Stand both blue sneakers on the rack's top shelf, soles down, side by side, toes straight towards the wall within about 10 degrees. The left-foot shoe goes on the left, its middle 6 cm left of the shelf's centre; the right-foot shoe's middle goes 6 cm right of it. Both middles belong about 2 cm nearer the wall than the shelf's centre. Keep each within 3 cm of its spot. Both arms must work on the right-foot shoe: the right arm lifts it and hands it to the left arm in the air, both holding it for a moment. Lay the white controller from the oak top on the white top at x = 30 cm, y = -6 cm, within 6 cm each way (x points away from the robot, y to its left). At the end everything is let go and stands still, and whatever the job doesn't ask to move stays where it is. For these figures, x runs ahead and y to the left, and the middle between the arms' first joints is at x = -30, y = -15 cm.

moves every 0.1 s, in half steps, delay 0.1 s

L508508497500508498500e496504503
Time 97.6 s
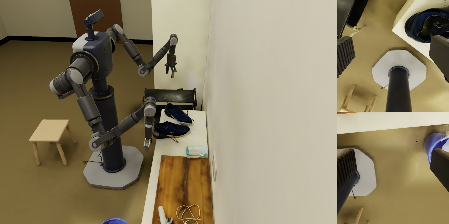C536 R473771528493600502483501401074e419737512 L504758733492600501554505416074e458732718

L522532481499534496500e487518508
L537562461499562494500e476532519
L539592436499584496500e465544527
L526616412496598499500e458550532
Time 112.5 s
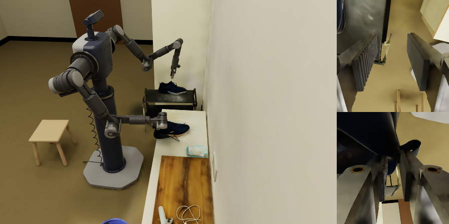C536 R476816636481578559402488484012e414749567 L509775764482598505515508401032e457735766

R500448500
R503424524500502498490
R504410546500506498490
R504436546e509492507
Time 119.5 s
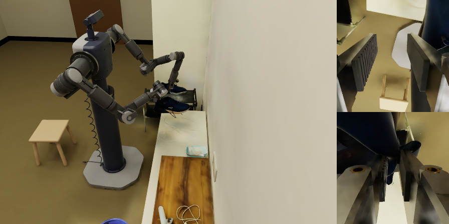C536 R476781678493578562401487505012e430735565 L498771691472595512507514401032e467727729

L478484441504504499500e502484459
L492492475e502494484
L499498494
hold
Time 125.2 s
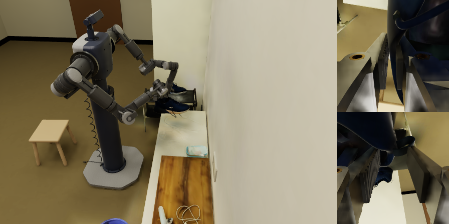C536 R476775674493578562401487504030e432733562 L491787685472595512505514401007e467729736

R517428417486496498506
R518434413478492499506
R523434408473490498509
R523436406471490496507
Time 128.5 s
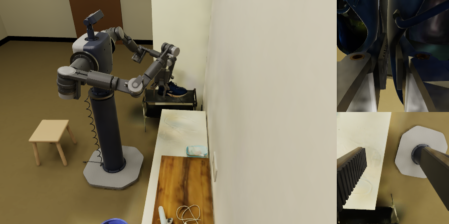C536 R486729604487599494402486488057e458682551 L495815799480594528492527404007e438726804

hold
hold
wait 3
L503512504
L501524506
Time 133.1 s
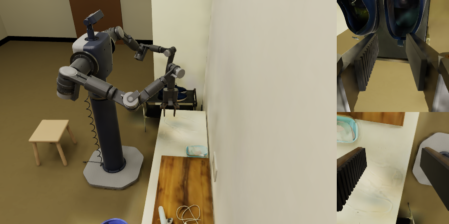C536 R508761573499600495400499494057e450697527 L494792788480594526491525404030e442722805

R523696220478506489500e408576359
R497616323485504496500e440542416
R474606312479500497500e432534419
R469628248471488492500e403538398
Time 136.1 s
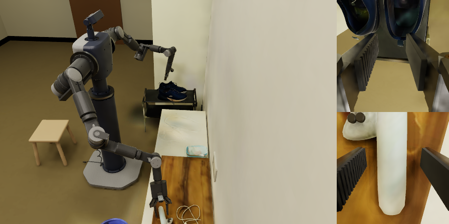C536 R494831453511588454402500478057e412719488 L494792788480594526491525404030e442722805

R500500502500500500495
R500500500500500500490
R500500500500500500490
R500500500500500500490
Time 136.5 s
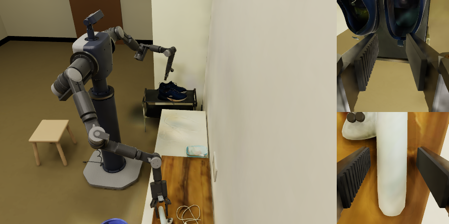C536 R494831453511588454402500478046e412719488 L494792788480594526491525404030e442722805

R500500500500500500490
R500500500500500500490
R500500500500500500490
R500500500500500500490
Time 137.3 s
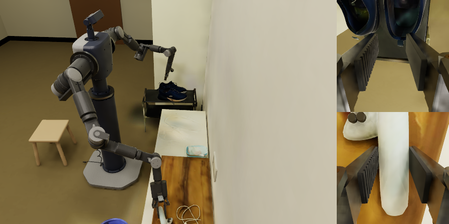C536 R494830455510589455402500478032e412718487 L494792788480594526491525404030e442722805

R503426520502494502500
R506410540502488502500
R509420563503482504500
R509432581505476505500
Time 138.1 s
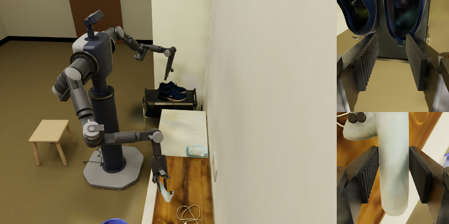C536 R495801482513592463412494453032e412708481 L494792788480594526491525404030e442722805

R512438599505472507500
R514438599505472507500
R514438599505474505500
R514438599507474505500
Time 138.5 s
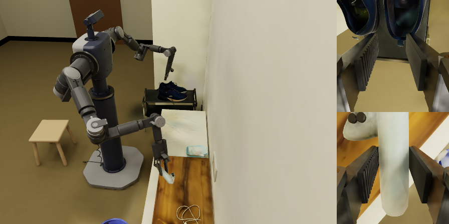C536 R497789503514594469423491437032e418704483 L494792788480594526491525404030e442722805

R512438601507474507500
R514438597505474507500
R514438599505474505500
R512438601505474505500
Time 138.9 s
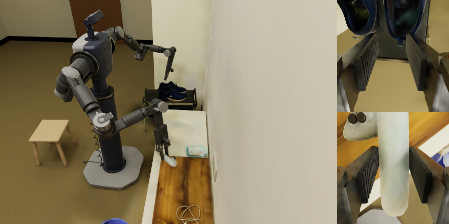C536 R498778521514596475436489424032e426702488 L494792788480594526491525404030e442722805

R512440597505474507500
R513442595507474505500
R510456571505482503500
R507468550503488504500
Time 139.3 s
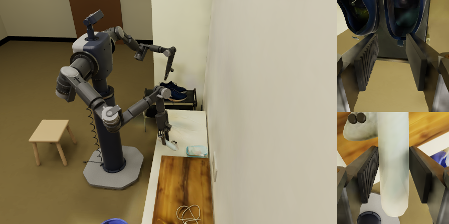C536 R499766541513597481452489413032e435698497 L494792788480594526491525404030e442722805

R506484525502494502500
R503494508
hold
hold
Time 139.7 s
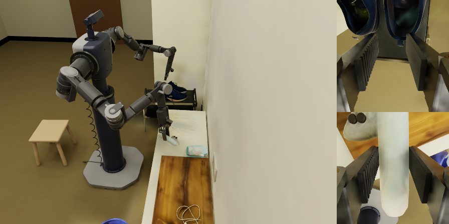C536 R500765544512598482455490411032e438697500 L494792788480594526491525404030e442722805

R510506511500498498500e503504506
R529526536503492495500e509516523
R552552571507482495500e517534546
R571578605511476492500e522548572
R580598638513470490500e523560594
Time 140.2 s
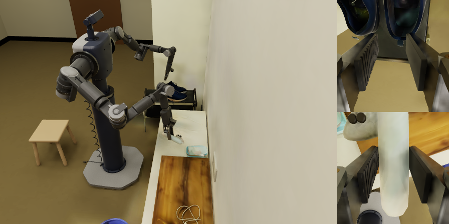C536 R511774557520597489465496406032e440703509 L494792788480594526491525404030e442722805

R577612659510464488500e520568612
R565620673508462487500e513568623
R547626689506458487500e503568635
R527624696504456485500e491564641
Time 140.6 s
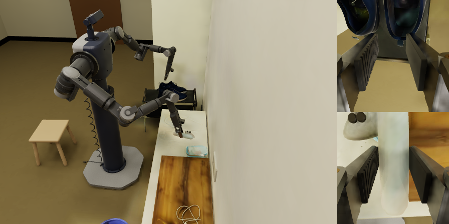C536 R528797591532595502493504400032e443716531 L494792788480594526491525404030e442722805

R505614695502456486500e481556638
R486600686500456486500e474546631
R474582671500460488500e472536617
R463564640499468492500e473524595
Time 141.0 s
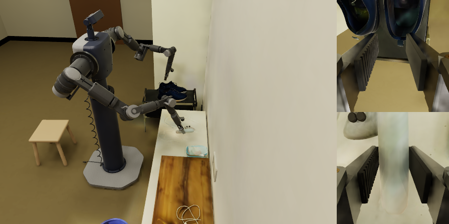C536 R529818627541590513526502403032e439725556 L494792788480594526491525404030e442722805

R465544610501476492500e475516570
R475524570501484496500e483510541
R488508528e494502517
R497502506
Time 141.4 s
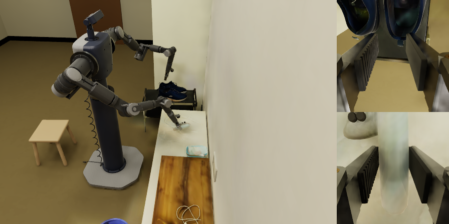C536 R524825642542589518538501407032e436728567 L494792788480594526491525404030e442722805

hold
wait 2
R500512500
R500524502
R498528502
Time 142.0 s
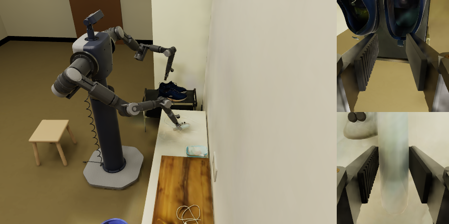C536 R525826642543589518538501407032e435728569 L494792788480594526491525404030e442722805

R496528503500502498500
R498518502
R496520503
R498526500
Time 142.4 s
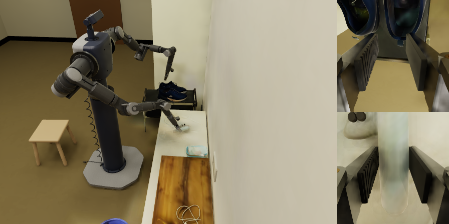C536 R525831642544588518537500407032e434728571 L494792788480594526491525404030e442722805

R498530500
R498520502
R498506502500500502528
R500500500500500500528
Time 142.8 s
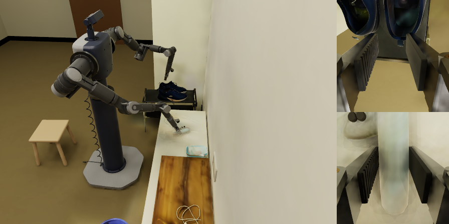C536 R525835642543588518537500407038e434728574 L494792788480594526491525404030e442722805

R500500500500500500521
R500500500500500500506
hold
hold
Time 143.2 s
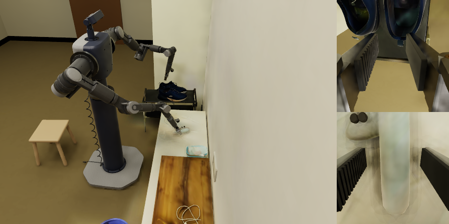C536 R525835642543588518537500407058e434729572 L494792788480594526491525404030e442722805

hold
R490482497
R481462493
R474438486
R464430473
R459426465
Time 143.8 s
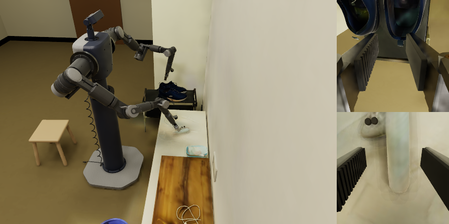C536 R519823641543588518537501407058e433732561 L494792788480594526491525404030e442722805

R452426458
R450430448
R450430446
R453438450
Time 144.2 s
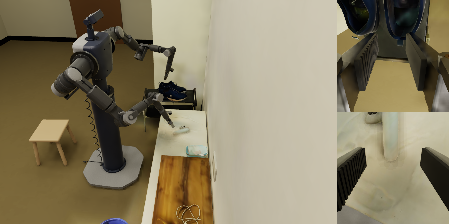C536 R507808632543588518537501407058e433733545 L494792788480594526491525404030e442722805

R455440452
R469456466
R480468474
R490484489
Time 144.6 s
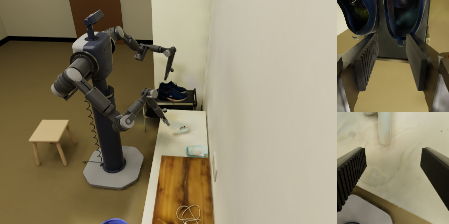C536 R499798625543588518537501407058e432732535 L494792788480594526491525404030e442722805

R499496496
hold
hold
hold
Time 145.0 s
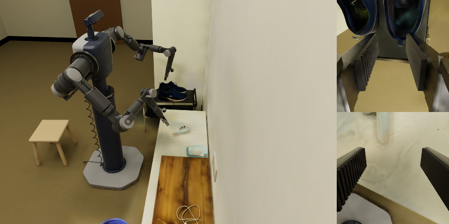C536 R499797624544588518537501407058e432732534 L494792788480594526491525404030e442722805

hold
hold
hold
hold
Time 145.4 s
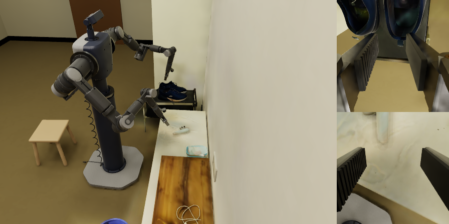C536 R499797624544588518537501407058e432732534 L494792788480594526491525404030e442722805

hold
hold
hold
hold
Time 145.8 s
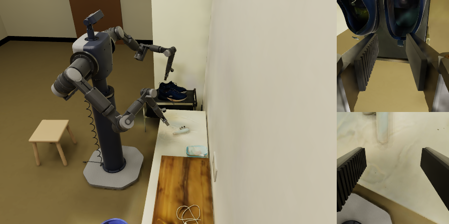C536 R499797624544588518537501407058e432732534 L494792788480594526491525404030e442722805

hold
hold
hold
hold
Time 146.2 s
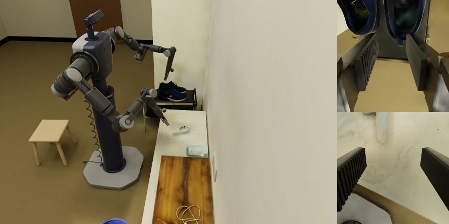C536 R499797624544588518537501407058e432732534 L494792788480594526491525404030e442722805

done
